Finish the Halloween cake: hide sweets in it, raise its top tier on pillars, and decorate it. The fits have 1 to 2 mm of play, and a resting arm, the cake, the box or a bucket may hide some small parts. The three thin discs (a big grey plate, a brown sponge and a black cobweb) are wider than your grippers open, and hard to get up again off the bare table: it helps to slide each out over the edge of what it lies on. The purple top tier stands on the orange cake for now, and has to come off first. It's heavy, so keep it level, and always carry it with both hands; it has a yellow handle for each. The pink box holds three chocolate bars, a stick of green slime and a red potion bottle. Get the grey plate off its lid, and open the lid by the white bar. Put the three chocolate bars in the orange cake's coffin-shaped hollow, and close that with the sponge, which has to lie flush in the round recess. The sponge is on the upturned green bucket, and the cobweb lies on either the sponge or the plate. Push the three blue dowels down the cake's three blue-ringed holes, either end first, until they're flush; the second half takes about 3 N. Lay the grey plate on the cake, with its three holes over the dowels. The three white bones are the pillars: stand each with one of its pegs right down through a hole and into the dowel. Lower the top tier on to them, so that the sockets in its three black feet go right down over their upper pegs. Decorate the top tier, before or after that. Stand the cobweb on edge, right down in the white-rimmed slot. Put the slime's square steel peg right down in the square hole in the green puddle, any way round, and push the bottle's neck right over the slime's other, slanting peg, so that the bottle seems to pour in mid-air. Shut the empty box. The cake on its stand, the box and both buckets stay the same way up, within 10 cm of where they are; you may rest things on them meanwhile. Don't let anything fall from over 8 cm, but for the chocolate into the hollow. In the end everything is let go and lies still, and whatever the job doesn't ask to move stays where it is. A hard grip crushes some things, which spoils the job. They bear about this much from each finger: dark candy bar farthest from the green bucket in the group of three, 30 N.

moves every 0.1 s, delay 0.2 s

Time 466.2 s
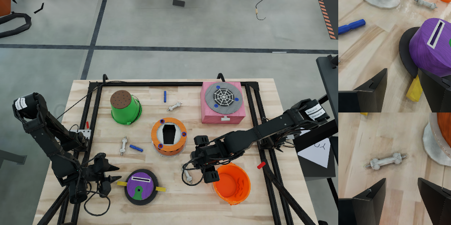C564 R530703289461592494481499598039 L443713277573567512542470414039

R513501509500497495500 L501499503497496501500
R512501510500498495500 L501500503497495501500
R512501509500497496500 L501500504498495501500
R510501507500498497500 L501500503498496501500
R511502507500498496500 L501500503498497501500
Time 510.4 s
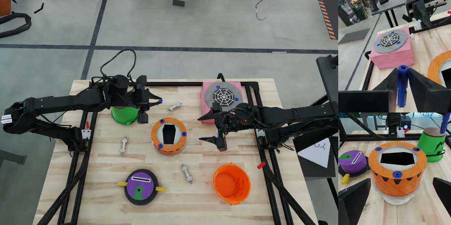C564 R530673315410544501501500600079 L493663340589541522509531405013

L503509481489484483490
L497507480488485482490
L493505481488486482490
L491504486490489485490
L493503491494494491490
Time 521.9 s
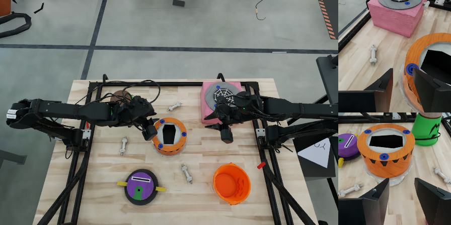C564 R539675324420560502502499600031 L485679332565569532542503409029

R510503510500500494500 L487500507499503505500
R509503509500500495500 L489500506499503505500
R509502509500500495500 L488500506499502504500
R509502509500500495500 L488501505499503504500
R510504509500500495500 L486502507499502505500
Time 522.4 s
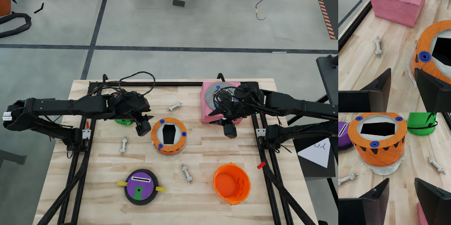C564 R544676329426567502502499600031 L479679335561574528537504407030

R510504510500500495500 L487502507499503505500
R510503510500500495500 L487501507500502504500
R510503510500500494500 L487503506500503505500
R510503509500500494500 L486503506499503505500
R507502507500500496500 L490501506499502503500
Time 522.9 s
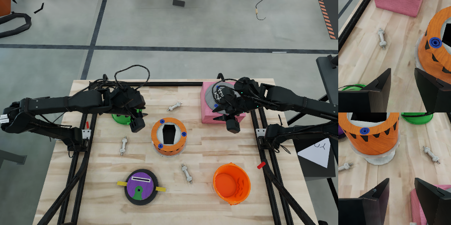C564 R549678334433574502502499600031 L473680338556579525534505406030

R507503507500500496500 L491501504499502503500
R508503508499500496500 L489502505499502504500
R509502509499500495500 L486502507499502505500
R510503509500500495500 L487502507499503505500
R510503510500500495500 L487501506499503504500
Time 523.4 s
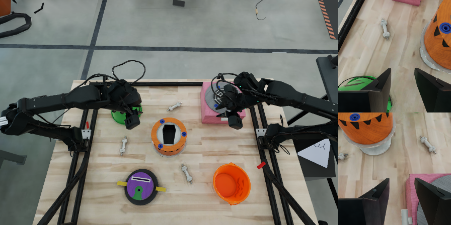C564 R553679338439579502502500600031 L467681341551584520530505405030

R510503510500500495500 L487502506500502504500
R509503509500500494500 L487502506499502504500
R507503506500500496500 L490502505499502504500
R507503507500500496500 L490502505499502504500
R509503509500500495500 L489502505499503504500
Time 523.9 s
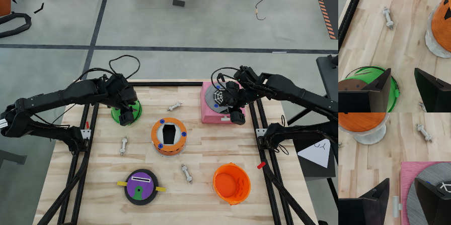C564 R558681342446584502502499600031 L460682344545588517526505404030

R510502509500500495500 L486503508500502505500
R510503509500500495500 L487502507500502505500
R509503510500500495500 L487503507499502505500
R509503510500500494500 L487502507499503504500
R510503510500500494500 L487503507499503505500
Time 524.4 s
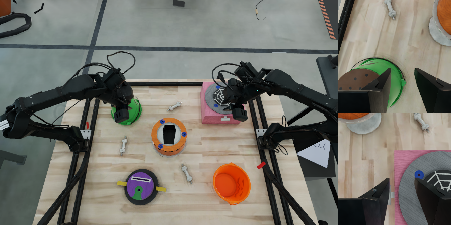C564 R562682347454589501502500600031 L454683347539591514522505403030

R508502507500500496500 L491502504500502504500
R508502507500500496500 L490502504499502504500
R508502508500500496500 L489502506499502504500
R510503510500501495500 L486502507499502504500
R510503510500500495500 L487502507499503505500
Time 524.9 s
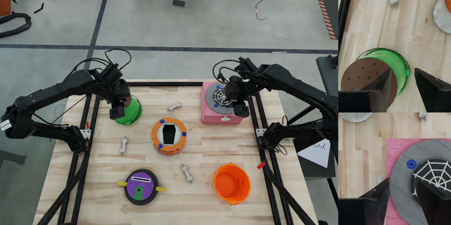C564 R567684351461592501502499600031 L448684350533594511518505402030

R509503510500500494500 L487502507499503505500
R509503509500500494500 L487502507499502505500
R510503509500500495500 L487503507499502504500
R508502507500500496500 L490502505499502503500
R507502507500500496500 L490501505499502504500
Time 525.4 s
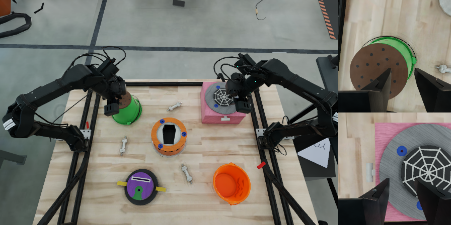C564 R571685356470595501503499600031 L442685354526596507514504401030

R508503509500500495500 L488501506500502505500
R510504510500501495500 L486502507499502505500
R510503510500500495500 L487502507499503505500
R510503509500500495500 L487502507499502505500
R509502509500500495500 L488502506499502504500
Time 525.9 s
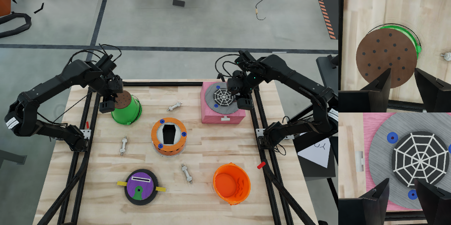C564 R576687360478598501503499600031 L436686357519598504510503401030

R508502508500500495500 L489501506500502504500
R506502507500500496500 L490502505499502504500
R504501504 L494501503
R504502504500500498500 L494502502499501502500
R505503504500500497500 L494502503500502503500
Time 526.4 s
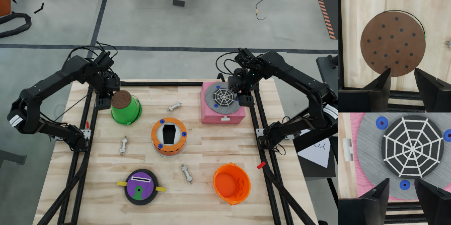C564 R579688363485599501503499600031 L431686359513599502507502400030

R505503505500500496500 L493502503500502503500
R504502505500500496500 L494501503499502503500
R504502505500500497500 L494501503499501503500
R504502504500500498500 L495501502
R503502503500500498500 L495501502500501502500
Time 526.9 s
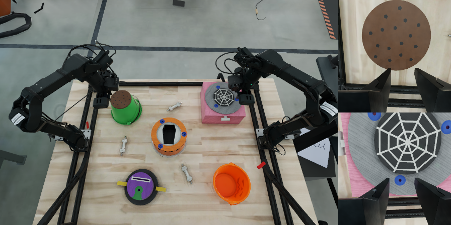C564 R582689366490600501503499600031 L428687361509600501504500400030

R503501503 L496501503
R503501503500500498500 L495501503500501502500
R503501503500500497500 L496501502499501502500
R503502503 L496501502499501503500
R503502503500500498500 L496501502
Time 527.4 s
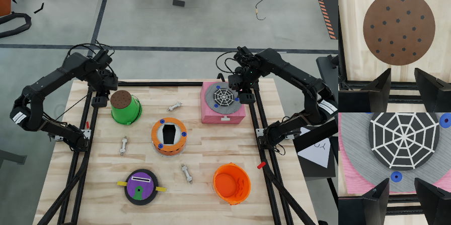C564 R583690367494600501502499600031 L426688362507600500503500400030

R504502503500500498500 L495501503500501502500
R503501503500500498500 L495501503500501502500
R503501503500500498500 L496501502500501502500
R503501503500500498500 L496501502500501502500
R502501502 L497501501
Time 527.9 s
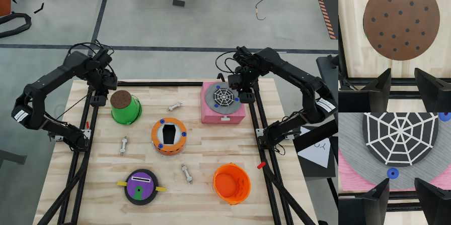C564 R585691369497600501503499600031 L424688363503600499501499400030

hold
hold
hold
hold
R498506499 L501505500
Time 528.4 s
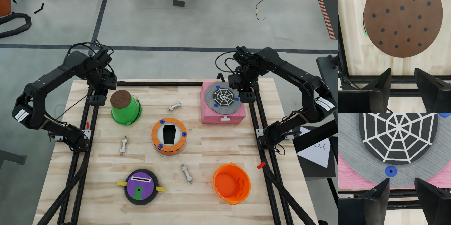C564 R585691369499600501502499600031 L423688363502600499501499400030

R498511498 L501511500
R498515497 L501515499
R497515498 L501515499
R498511499 L501510500
R493507499 L503507500
R489505500 L506506500
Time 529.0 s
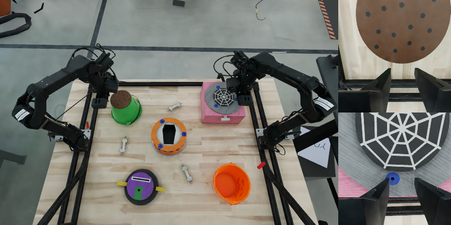C564 R584697368499600501502499600031 L424694363502600499500499400030

R491503500 L505504500
R491501501 L507502500
R488500501 L510500501
R485500500 L513500500
R491500500 L508500500
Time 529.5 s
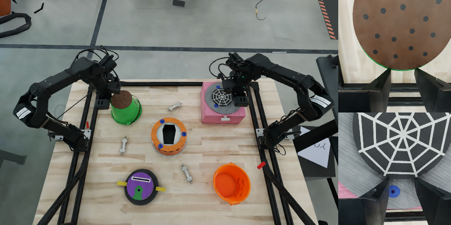C564 R579698368499600501502499600031 L427696363501600499500499400030

R492500500 L505500500
R488500501 L504500501
R485500500 L506500500
R486500500 L505500500
R485500500 L503500500
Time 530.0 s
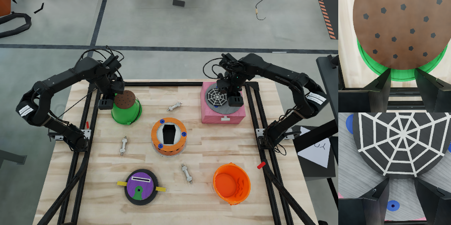C564 R573698368499600501502499600031 L430696363501600499500499400030

R485500500 L502500500
R487500500 L499494500
R490500500 L497489500
R491500500 L495488500
R494501500 L495489500
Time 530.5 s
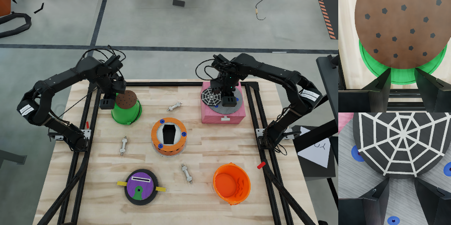C564 R566698369499600501502499600031 L431694363502600500501500400030

R497500501 L496489500
R498500500 L496490500
R498500500 L497491500
R500497500 L498494501
R502495500 L500498500
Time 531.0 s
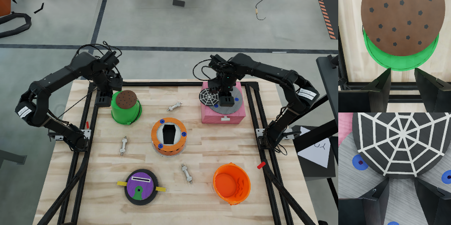C564 R564698369499600501502499600031 L429689363501600499501499400030

R502494500
R502494500
R502494500
R503495500
R502496500
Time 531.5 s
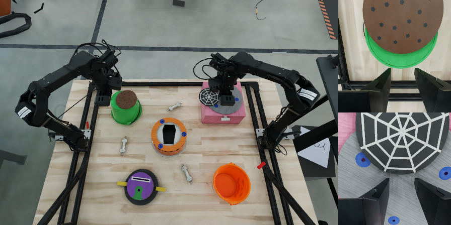C564 R565696369499600501502499600031 L429688363501600499501499400030

R501496500
R501496500
R502496500
R502495500
R502495500
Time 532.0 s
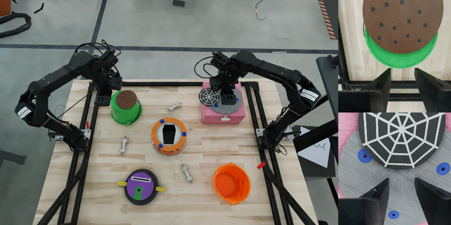C564 R566694369499600501502499600031 L429688363501600499501499400030

R502496500
R502496500
R502496500
R502496500
R501498500
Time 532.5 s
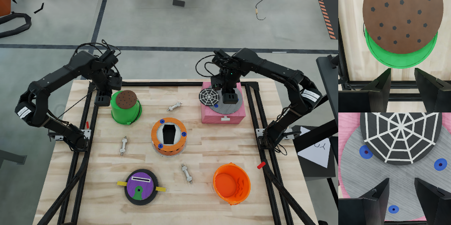C564 R567691368499600501502499600031 L429688363501600499501499400030

R500499500
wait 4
L505499504501498499500
L518494515505492495500
L534488526508485491500
L544483531509481488500
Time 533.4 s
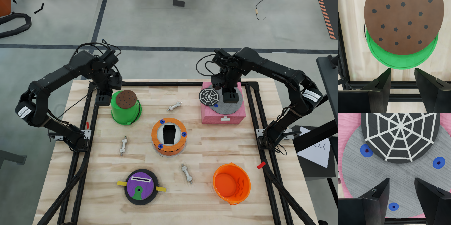C564 R567691369499600501502499600031 L431688365503600502504502400030

L543484527507482487500
L530489518505488490500
L513495508502495496500
L503499502
hold
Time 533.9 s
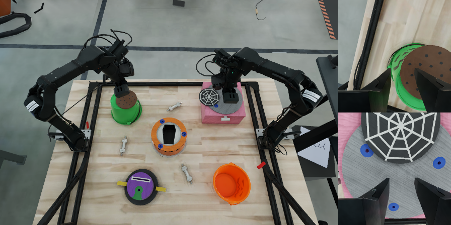C564 R567691369499600501502499600031 L448682376517597516529510405030

hold
hold
L501501501
L504501503501498498500
L509502505502496497500
L515504508502495496500
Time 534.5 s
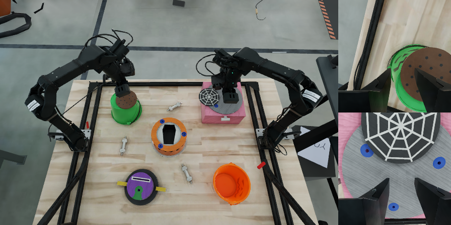C564 R567691369499600501502499600031 L448683376517597516529510405030

L519505509502494494500
L523507511502492492500
L527508513502491491500
L531509514502490489500
L534509514502489488500
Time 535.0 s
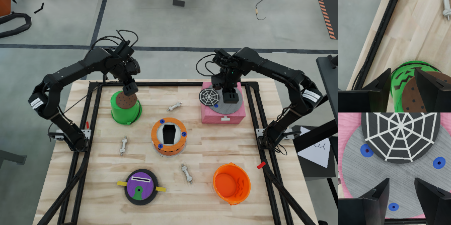C564 R567691369499600501502499600031 L458686381525594523542511410030

L537509513501488486500
L539509512500487485500
L542509510500487483500
L543509508499487482500
L544508506498488480500
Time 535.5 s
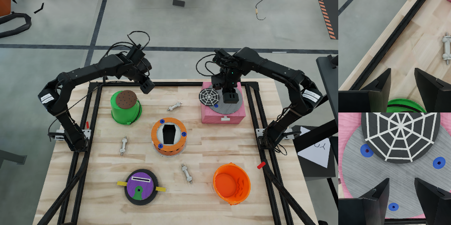C564 R567691369499600501502499600031 L476691388541585532562500422030

L544507505496488479500
L544506501495488478500
L544506498494489477500
L543504495493490477500
L541503493492491476500
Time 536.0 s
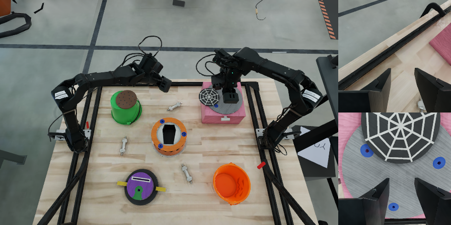C564 R567691369499600501502499600031 L498696389561569540573472438030

L538501490490492476500
L535501488489493476500
L533501484488495476500
L530500483488496477500
L527498481488497477500
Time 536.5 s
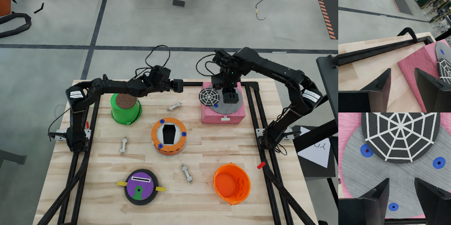C564 R567691369499600501502499600031 L517697384579546541562435456030

L523499480487498478500
L520497479487499479500
L517496479487501480500
L514497479487502482500
L511498480487502483500
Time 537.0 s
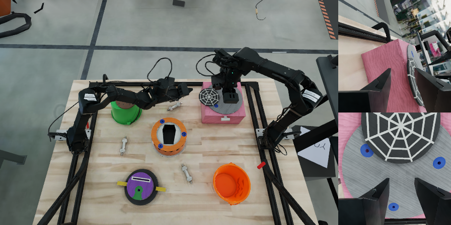C564 R567691369499600501502499600031 L528697374590523537533409475030

L509498480489502485500
L507498482490502486500
L505498484491503488500
L503499486492503490500
L502498488493503493500
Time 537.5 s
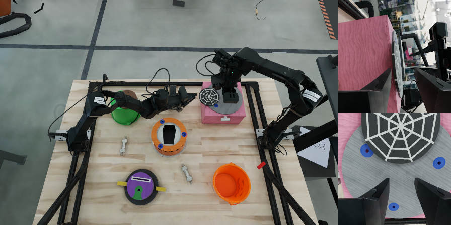C564 R567691369499600501502499600031 L533696365595505532508401492030

L501498493495502495500
L501500495497501497500
L500500498
hold
hold
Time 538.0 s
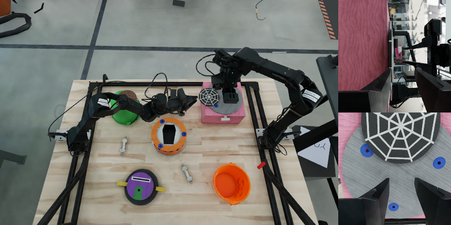C564 R567691369499600501502499600031 L534695362595499530500400499030

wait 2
L502504500500500500493
L504507501500500500493
L505508501500500500495
L503504501
L503502501
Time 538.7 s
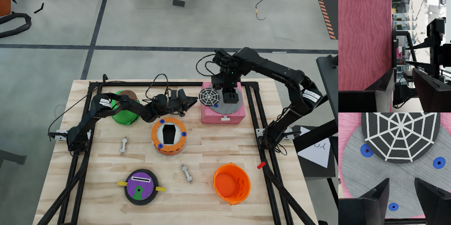C564 R567691369499600501502499600031 L535698362595500530500400500023

L503503502
L504505501
L504504501
L503502500
L503501500
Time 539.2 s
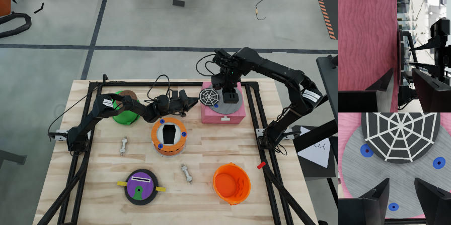C564 R567691369499600501502499600031 L536700363595500530500400500023

L504500501
L505499501
L505499501
L504499501
L504499502
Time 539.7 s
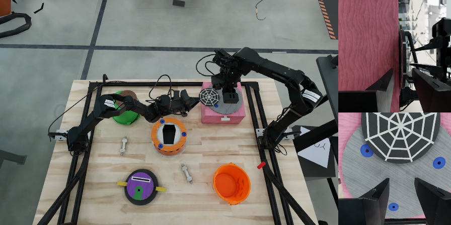C564 R567691369499600501502499600031 L538700363595500530500400499023

L505499501
L505499501
L505500501
L504499501
L502500501500500500477
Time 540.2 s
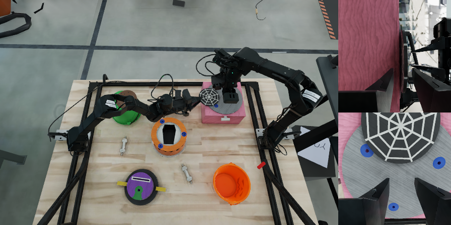C564 R567691369499600501502499600031 L540700364595500530500400499023

L501499499500500500477
L501500499500500500488
L500502500
hold
hold
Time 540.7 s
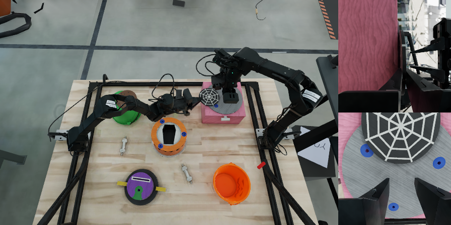C564 R567691369499600501502499600031 L541699364595499530499400500004

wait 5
R506500500 L499496500
R512500500 L499494499
R516500500 L499492498
R515500499 L498490499
R515499499 L498489499
R515499499 L498489500
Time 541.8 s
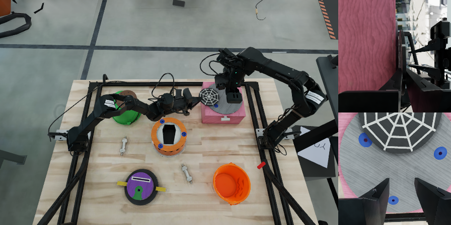C564 R572691369499600501502499600031 L540698364595500530500400500004

R510499499 L499493500
R510500500 L495493498
R512501499 L490494496
R514501500 L487493496
R514501499 L486492497
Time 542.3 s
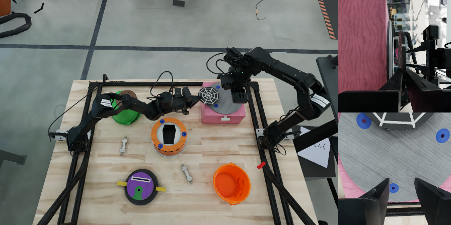C564 R579690369499600501502499600031 L538694363595500530500400500004

R513500499 L487492496
R512500500 L489492496
R511500500 L490493497
R509501499 L492495497
R508501499 L496497499
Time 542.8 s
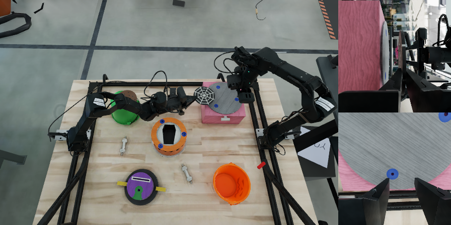C564 R585690368499600501502499600031 L532691361595500530500400500004

R507501499 L499497500
R508501500 L500498500
R507501500 L500497500
R507501500
R506501499 L500497500
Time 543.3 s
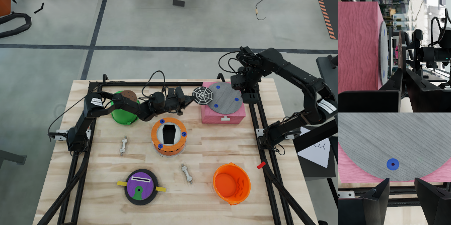C564 R589691368499600501502499600031 L531690361595500530500400500004

R505501499
R504500500
R505501499
R505501500
R505501499
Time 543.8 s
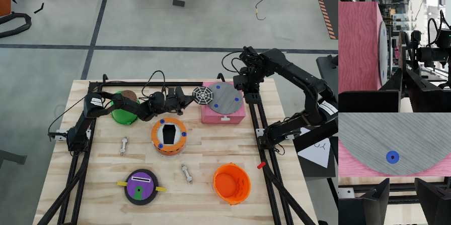C564 R592691368499600501502499600031 L531690361595500530500400500004

R504501500
R504501499
R505501499
R505501500
R504500500
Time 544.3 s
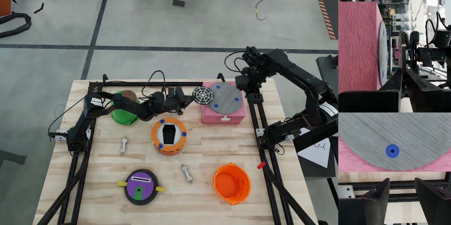C564 R594692368499600501502499600031 L531690361595500530500400500004

R503500499
R502500499
hold
hold
hold
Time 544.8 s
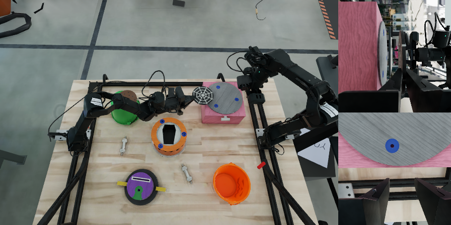C564 R595692368499600501502499600031 L531690361595500530500400500004

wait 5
L500500499501501501497
L501499498502503503497
L502495494504505505497
L503492490505507506497
L502490487507509508497
L500488484508511509497
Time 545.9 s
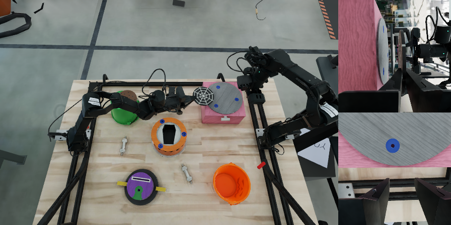C564 R595692368499600501502499600031 L532688359597504525505400495004

L498486480509513510497
L494485477509515510497
L491483475509516510497
L487481473509518510497
L482481472508518509497
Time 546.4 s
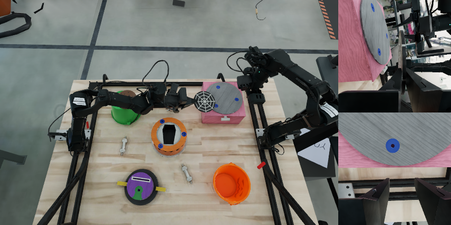C564 R595692368499600501502499600031 L530681349598518503519404479004

L478479470508519507497
L475479469506519506497
L473479469506518505497
L471479471505517504497
L471480474504516503497
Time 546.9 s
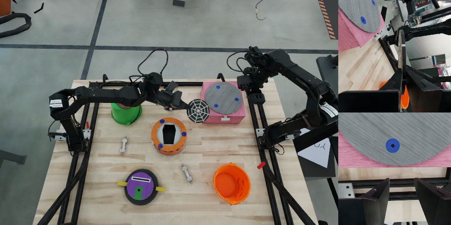C564 R595692368499600501502499600031 L519670335591531474520410462004

L472481475503515502497
L474483478502513501497
L478486482501510500497
L484490487500507500497
L490494492500504500497
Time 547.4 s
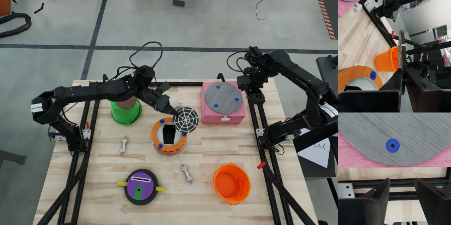C564 R595692368499600501502499600031 L507660323582535455513412455004

L496497496
hold
hold
hold
hold
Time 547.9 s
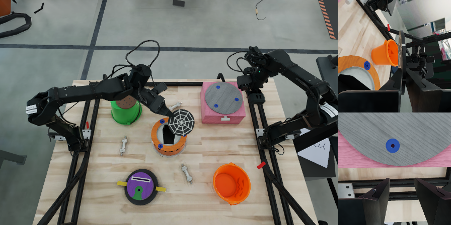C564 R595692368499600501502499600031 L504659322580535452511412454004

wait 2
L500502497501501501497
L500507486503501503497
L499514471506502506497
L496522458510503508497
L490527449514505510497
L482530443518507511497
L473534442521509511497
